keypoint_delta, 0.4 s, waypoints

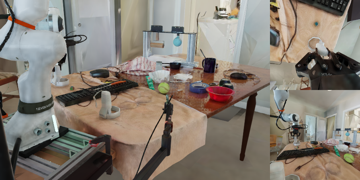R -465 378 1416, -3 100 -1, -63 -3 -77, 37. Camera 492, 0 34 94, 100 0 0

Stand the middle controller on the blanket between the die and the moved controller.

R501507500485499474530502531
